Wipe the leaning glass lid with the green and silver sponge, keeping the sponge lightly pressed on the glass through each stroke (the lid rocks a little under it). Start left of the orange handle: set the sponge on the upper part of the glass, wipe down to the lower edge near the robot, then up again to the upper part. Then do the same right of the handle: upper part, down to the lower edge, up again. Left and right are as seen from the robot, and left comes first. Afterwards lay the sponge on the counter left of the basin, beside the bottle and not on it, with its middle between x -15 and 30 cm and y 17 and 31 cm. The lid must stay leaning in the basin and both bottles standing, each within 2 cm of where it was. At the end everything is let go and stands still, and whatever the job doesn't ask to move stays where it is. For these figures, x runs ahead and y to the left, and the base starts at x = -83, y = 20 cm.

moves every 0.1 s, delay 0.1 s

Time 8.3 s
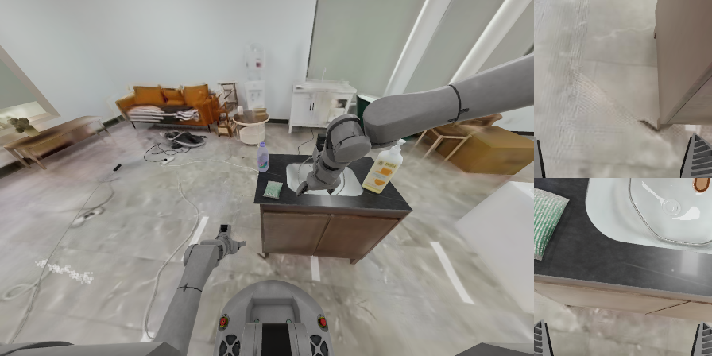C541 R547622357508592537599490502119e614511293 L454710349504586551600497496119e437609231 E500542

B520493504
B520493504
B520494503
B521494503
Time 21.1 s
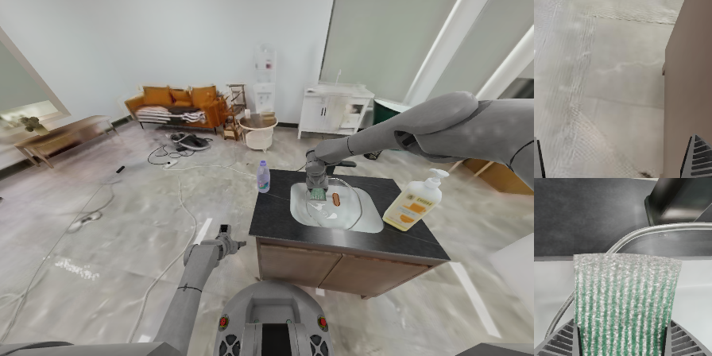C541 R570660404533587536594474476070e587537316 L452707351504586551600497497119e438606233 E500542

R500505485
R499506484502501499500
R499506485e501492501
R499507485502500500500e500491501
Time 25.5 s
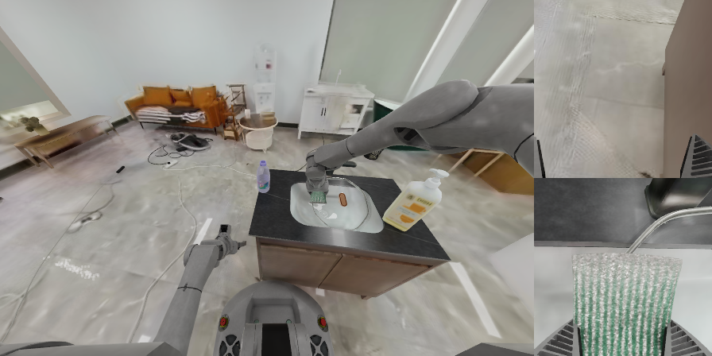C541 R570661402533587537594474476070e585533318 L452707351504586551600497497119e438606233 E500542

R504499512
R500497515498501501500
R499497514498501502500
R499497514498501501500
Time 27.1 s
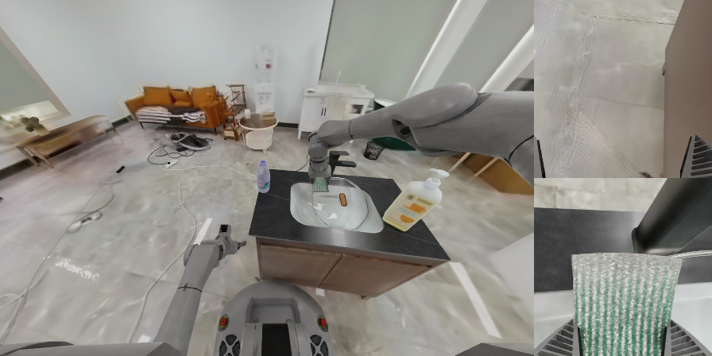C541 R573650410533589531593474476070e583535318 L452707351504586551600497497119e438606233 E500542

R500500500
R500500500
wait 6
R511487488501496508500
R522473476503491517500
R543470483504493518500
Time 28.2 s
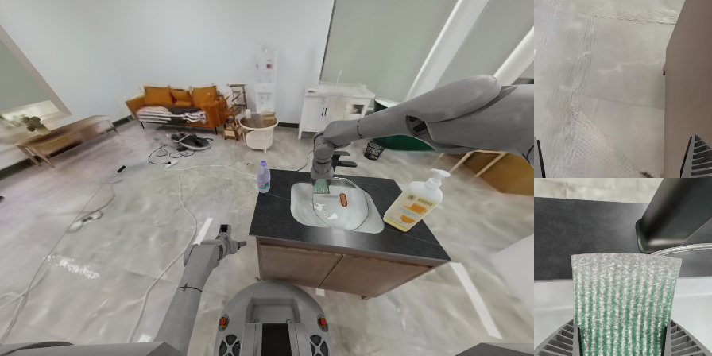C541 R575649406525591532596481481069e591531315 L452707351504586551600497497119e438606233 E500542

R554479491504495516500
R560492493503495513500
R560498493502495512500
R554512502501496511500
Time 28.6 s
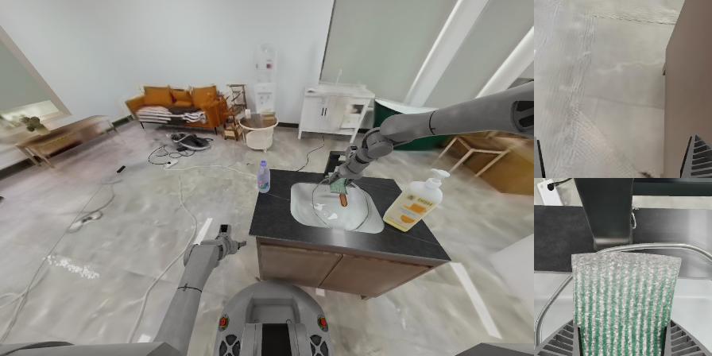C541 R595643401501593538600503491069e613524300 L452707351504586551600497497119e438606233 E500542

R548526508501497510500
R528534506500498505500
R511533505
R498522506
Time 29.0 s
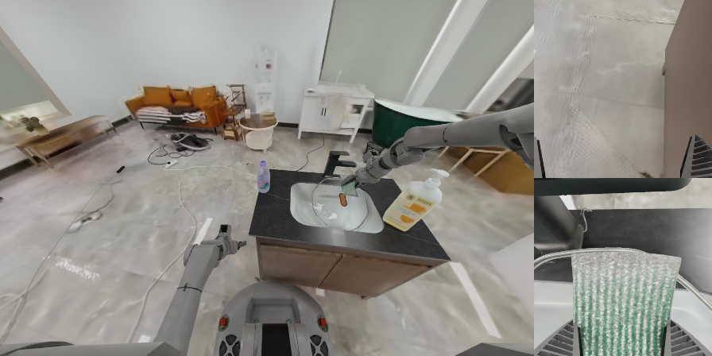C541 R610652404489591539599514495069e614533299 L452707351504586551600497497119e438606233 E500542

R496514504
R496508501
R496505499
R496504498
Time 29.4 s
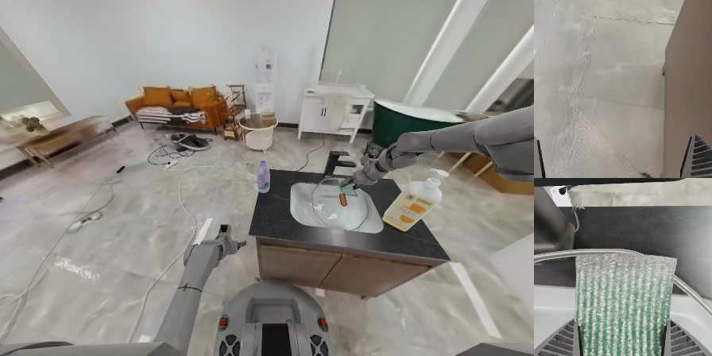C541 R611655407490591540599514495069e610538302 L452707351504586551600497497119e438606233 E500542

R496504498
R496504498
R496504498
R496504498
R496504498
R496502499
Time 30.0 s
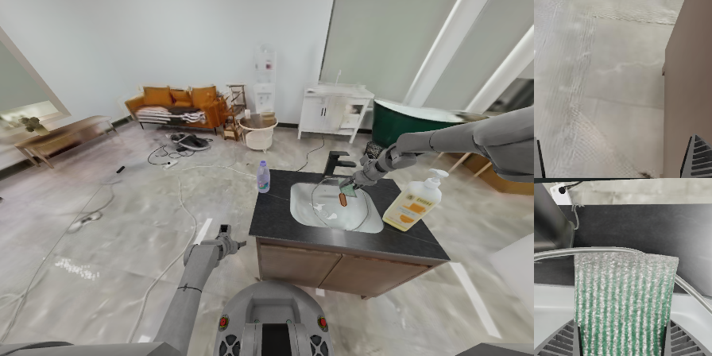C541 R611656407490591539599513495069e610538302 L452707351504586551600497497119e438606233 E500542

R496502499
R495503498499499502500
R493502497
R494503497
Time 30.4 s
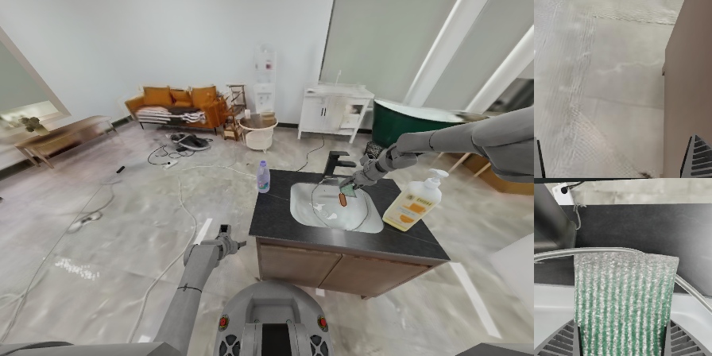C541 R610656407488591539599515495069e610538302 L452707351504586551600497497119e438606233 E500542

R495502497
R495502492
R495503488501500501500
R497504485
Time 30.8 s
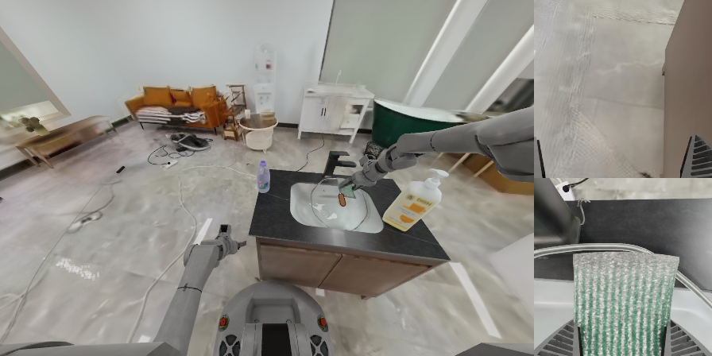C541 R609656405488591539599515496069e612537301 L452707351504586551600497497119e438606233 E500542

R499504484502500500500
R500503489
R500503489
R500506486501500499500
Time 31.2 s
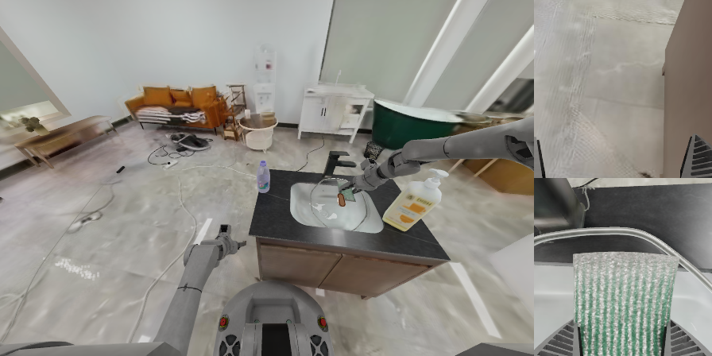C541 R608657401487590542599516496069e617534295 L452707351504586551600497497119e438606233 E500542

R500508486
R499510484501500500500
R499512480
R498513475499500500500
